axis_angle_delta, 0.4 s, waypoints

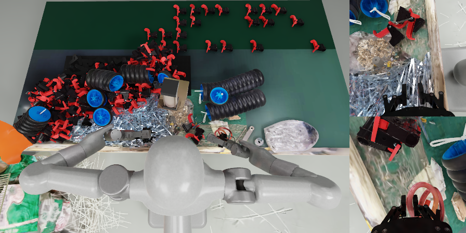R 264 -260 80, 43 24 -87, 89 -30 35, 12. L 265 148 163, 16 -72 -68, -99 -7 -16, 20. Camera 31 0 1281, 30 2 -95, 1 -100 -1

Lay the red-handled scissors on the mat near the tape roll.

right position: 0.1 -0.1 -2.4; rotation: -0.76 -0.62 0.19 0.1; gripper: 0.0
left position: 0.0 0.0 0.0; rotation: 0.22 -0.31 -0.92 0.1; gripper: 2.1
